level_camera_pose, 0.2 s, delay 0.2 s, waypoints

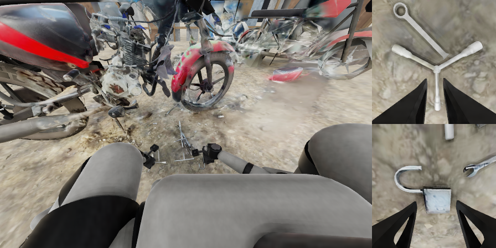R 147 717 346, 0 100 -1, -2 1 100, 63. L -240 710 315, 14 96 23, 87 -1 -50, 25. Base. Camera 747, 0 72 70, 100 0 0
R537679337500600499498501600063 L440678329514596523587499450025 B500500500

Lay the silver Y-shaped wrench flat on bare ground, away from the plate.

R536681337500600499497501600064 L440680329514596523587499450026
